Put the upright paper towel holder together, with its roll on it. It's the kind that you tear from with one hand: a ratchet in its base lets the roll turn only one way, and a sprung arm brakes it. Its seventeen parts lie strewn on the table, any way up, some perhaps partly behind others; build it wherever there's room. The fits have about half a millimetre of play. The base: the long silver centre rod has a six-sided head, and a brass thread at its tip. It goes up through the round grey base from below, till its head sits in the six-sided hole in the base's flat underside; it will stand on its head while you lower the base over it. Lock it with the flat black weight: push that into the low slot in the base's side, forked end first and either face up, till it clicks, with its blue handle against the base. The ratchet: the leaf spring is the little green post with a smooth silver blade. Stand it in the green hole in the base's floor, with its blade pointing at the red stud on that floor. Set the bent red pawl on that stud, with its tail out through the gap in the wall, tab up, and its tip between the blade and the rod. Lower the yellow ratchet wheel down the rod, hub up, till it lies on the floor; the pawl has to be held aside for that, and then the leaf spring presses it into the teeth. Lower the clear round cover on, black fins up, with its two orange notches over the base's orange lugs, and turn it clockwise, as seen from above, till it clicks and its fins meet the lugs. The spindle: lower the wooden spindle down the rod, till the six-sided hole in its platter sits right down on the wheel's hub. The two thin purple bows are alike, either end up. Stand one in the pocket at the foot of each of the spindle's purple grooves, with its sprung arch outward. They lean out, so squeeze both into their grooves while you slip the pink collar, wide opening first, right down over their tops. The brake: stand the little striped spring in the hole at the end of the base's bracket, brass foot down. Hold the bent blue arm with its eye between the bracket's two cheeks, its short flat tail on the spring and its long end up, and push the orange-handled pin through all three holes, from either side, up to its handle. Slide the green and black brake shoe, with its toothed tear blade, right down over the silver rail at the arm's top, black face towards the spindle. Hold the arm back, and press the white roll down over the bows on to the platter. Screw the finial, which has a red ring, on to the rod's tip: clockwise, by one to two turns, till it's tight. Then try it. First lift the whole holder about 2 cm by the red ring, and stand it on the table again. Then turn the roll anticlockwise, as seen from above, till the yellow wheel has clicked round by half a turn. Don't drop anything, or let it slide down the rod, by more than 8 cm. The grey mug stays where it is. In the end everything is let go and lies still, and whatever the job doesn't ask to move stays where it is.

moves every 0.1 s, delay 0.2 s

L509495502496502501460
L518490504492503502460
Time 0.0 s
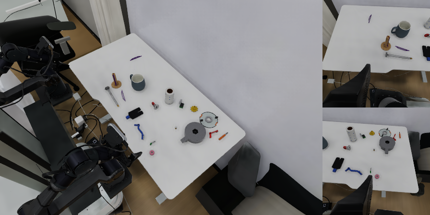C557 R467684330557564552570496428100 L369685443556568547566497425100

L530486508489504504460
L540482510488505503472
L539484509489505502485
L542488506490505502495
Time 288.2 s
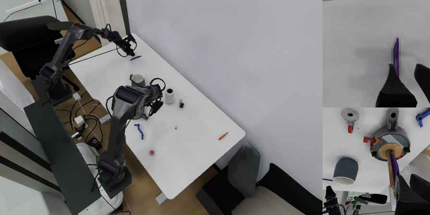C557 R463734413459585533441503419015 L442759539544586525553498415034

hold
L494502501506498502495
L488506502512495505495
L482507505521493503500
L481505508523493504500
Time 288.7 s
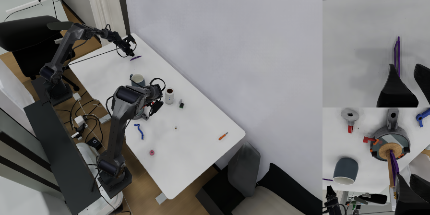C557 R463734413459585533441503419015 L439760540541586530555503417030

L490500506522497500500
L494497513521499490500
L498495518522502480500
L508496507515509468500
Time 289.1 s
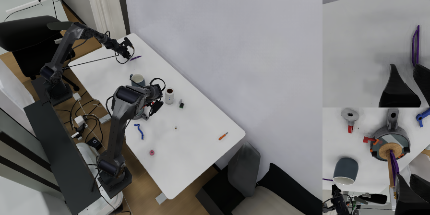C557 R463734413459585533441503419015 L433762542535578552560524424030

L513502493506514461500
L516507476495517463500
L518507465490518468500
L513505472491513480500
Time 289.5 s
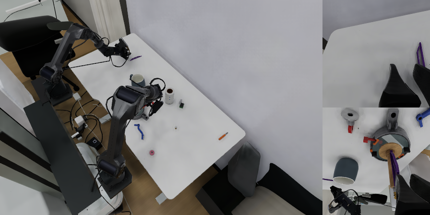C557 R463734413459585533441503419015 L435761545564552557559514421030

L509504481494508490500
L504505490497504496500
L502506494498502499500
L502506494
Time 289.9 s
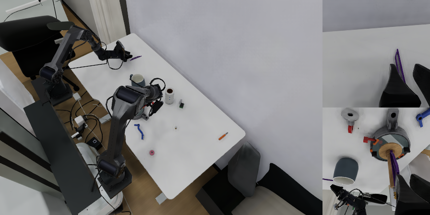C557 R463734413459585533441503419015 L439760539577543547552499415030

L501506495
L501505496
L501503498
L501501499
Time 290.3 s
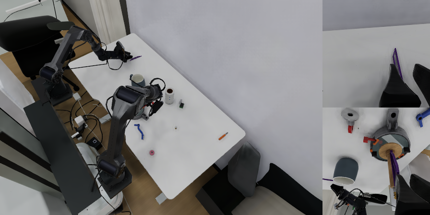C557 R463734413459585533441503419015 L439762537578544545551498414030

hold
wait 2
L504502502
L507505502
L509508505
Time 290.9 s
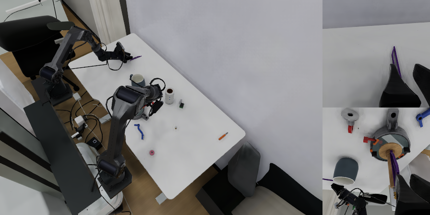C557 R463734413459585533441503419015 L439762537578544545551497414030

L511510505
L511510504
L507509502
L505509502
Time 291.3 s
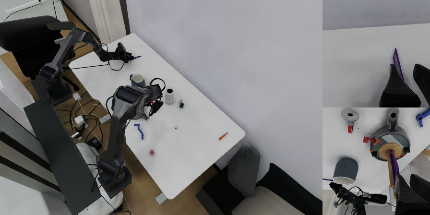C557 R463734413459585533441503419015 L442764539579542545551498414030

L504509503
L505509504
L504508502
L504508501
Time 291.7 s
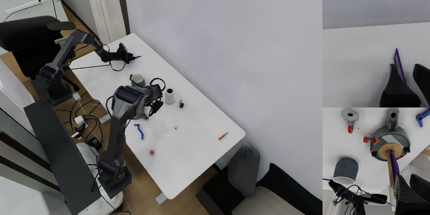C557 R463734413459585533441503419015 L443766540579542545551498414030

L503508501
L502506501
L501505500
L500504500
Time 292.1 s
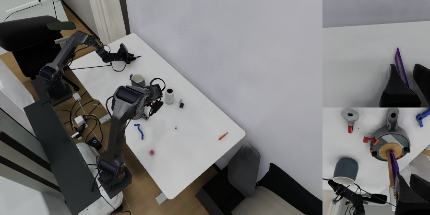C557 R463734413459585533441503419015 L444768540579542545551498414030

L501503500
L501503500
L501502500
L500502500
hold
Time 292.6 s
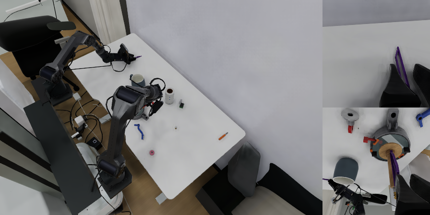C557 R463734413459585533441503419015 L444768540578543545551498414030

hold
hold
hold
L500500500500500499470
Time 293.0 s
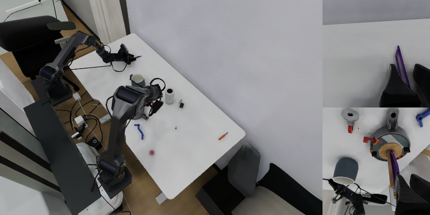C557 R463734413459585533441503419015 L444769540578544545551497414030

L500500500500500499470
L500499500500500499483
hold
hold
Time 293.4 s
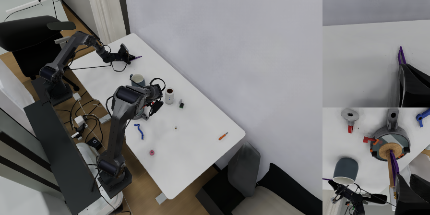C557 R463734413459585533441503419015 L444768540578543545551497414000

hold
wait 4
L500500500500500500528
L500500500500500500528
L500500500500500500520
